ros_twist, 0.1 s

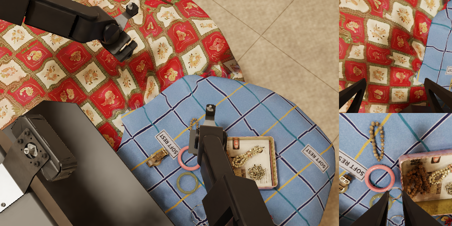R 407 -46 96, 7 5 -100, 70 -72 1, 21. L 387 327 208, 19 2 -98, 12 -99 1, 89. Camera 137 -203 1285, 21 25 -95, 77 -64 0

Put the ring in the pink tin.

right_twist: {linear: {x: 0.075, y: -0.260, z: -0.093}, angular: {x: -0.35, y: 0.01, z: -0.02}}
right_gripper: {position: 0.000}
left_twist: {linear: {x: 0.000, y: 0.000, z: 0.000}, angular: {x: 0.00, y: 0.00, z: 0.00}}
left_gripper: {position: 0.090}
